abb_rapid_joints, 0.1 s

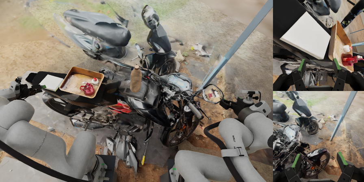R joints -9 -70 -37 -173 -4 159 -38, 354 -495 1199, 85 0 -53, 3 -100 4, 91. L joints 80 45 -27 -91 -43 118 64, 508 772 943, 66 -49 -57, 9 -71 70, 72. Camera -120 23 1950, 54 2 -84, 6 -100 2
T_ROB_R: MoveAbsJ [-8.6,-69.6,-37.4,-172.9,-3.9,158.6,-37.8], vmax, fine, tool0;
T_ROB_R: g_MoveTo 90.8;
T_ROB_L: MoveAbsJ [79.9,44.7,-26.5,-90.8,-42.6,118.0,64.1], vmax, fine, tool0;
T_ROB_L: g_MoveTo 72.2;

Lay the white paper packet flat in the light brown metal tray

T_ROB_L: MoveAbsJ [83.6,46.5,-28.2,-93.1,-51.6,118.8,63.6], vmax, fine, tool0;
T_ROB_L: g_MoveTo 72.1;
